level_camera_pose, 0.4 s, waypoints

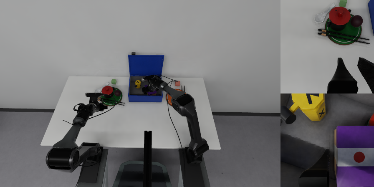R 70 941 653, -11 94 31, 94 0 33, 78. L -275 837 464, 2 82 57, 100 0 -3, 35. Camera 988, -1 83 55, 100 1 0
R517735413489594531594500533078 L431709366502582557600500497035

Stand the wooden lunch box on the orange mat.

R518735414489594532595500532079 L431709366502582557600500496036
